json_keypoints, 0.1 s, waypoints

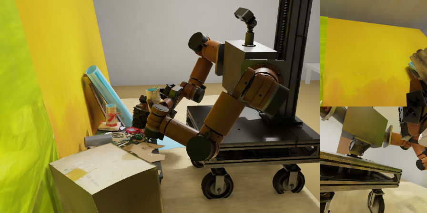R 399 -20 247, -82 53 20, -40 -80 45, 55, tips -93 -70 152, -120 -144 151, -79 -143 151, -37 -90 42, -19 -109 36. L 421 -5 335, 86 -50 7, -47 -75 47, 53, tips -91 68 153, -119 141 145, -90 154 143, -37 91 42, -19 109 34. Camera 561 1713 911, -10 -93 -34, -99 10 0
{"right": {"points": [497.7, -83.2, 222.6, 414.0, 10.3, 230.1, 383.9, -49.3, 264.0], "thumb": [-92.7, -70.1, 152.1], "index": [-119.8, -143.6, 150.9], "middle": [-79.4, -143.0, 151.0], "ring": [-37.4, -90.4, 42.3], "little": [-18.6, -108.8, 35.8]}, "left": {"points": [317.2, 54.8, 327.1, 403.6, -32.5, 352.3, 437.9, 22.1, 317.9], "thumb": [-90.6, 68.3, 153.3], "index": [-118.7, 141.1, 144.7], "middle": [-89.8, 154.2, 143.4], "ring": [-37.1, 90.6, 42.2], "little": [-18.9, 109.5, 33.9]}}

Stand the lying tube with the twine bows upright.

{"right": {"points": [498.5, -84.7, 226.9, 415.0, 8.8, 231.0, 383.6, -49.4, 262.9], "thumb": [-93.6, -69.9, 152.3], "index": [-120.2, -144.1, 150.9], "middle": [-79.3, -142.7, 150.9], "ring": [-37.6, -90.6, 42.0], "little": [-19.3, -109.2, 34.4]}, "left": {"points": [316.5, 54.9, 322.2, 400.8, -33.0, 350.7, 436.4, 19.4, 318.8], "thumb": [-91.6, 68.4, 153.3], "index": [-118.8, 141.2, 144.8], "middle": [-89.6, 154.2, 143.9], "ring": [-37.4, 90.9, 42.0], "little": [-18.9, 109.5, 34.1]}}
